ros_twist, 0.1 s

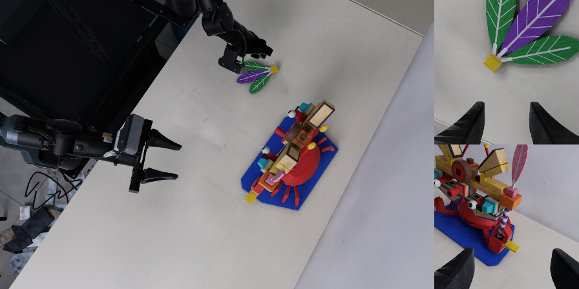R 311 -157 284, 86 38 -34, 46 -86 21, 62. L 296 268 101, 41 37 -84, -91 8 -41, 40. Camera 453 -195 964, -12 18 -98, 84 55 0

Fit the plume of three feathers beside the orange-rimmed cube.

right_twist: {linear: {x: -0.077, y: -0.099, z: -0.050}, angular: {x: 0.09, y: 0.32, z: -0.23}}
right_gripper: {position: 0.063}
left_twist: {linear: {x: 0.019, y: -0.007, z: -0.026}, angular: {x: 0.31, y: 0.15, z: -0.25}}
left_gripper: {position: 0.040}
